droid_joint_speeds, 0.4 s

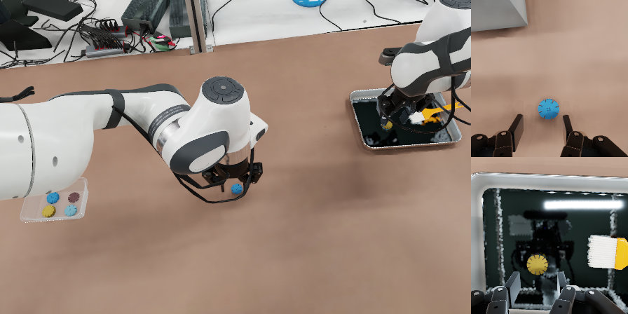R joints 2 27 0 -119 1 145 1, 581 -505 41, -3 1 -100, 0 -100 -1, 50. L joints -42 51 -14 -81 15 130 -55, 442 -48 33, 1 -1 -100, -9 -100 1, 50. Camera 57 -42 799, 52 -2 -85, -11 -99 -4

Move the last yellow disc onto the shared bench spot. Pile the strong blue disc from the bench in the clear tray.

[-0.01, 0.05, 0.01, 0.01, 0.00, 0.04, -0.01, 0.43, 0.00, 0.04, 0.00, 0.01, 0.01, 0.03, -0.01, 0.43]
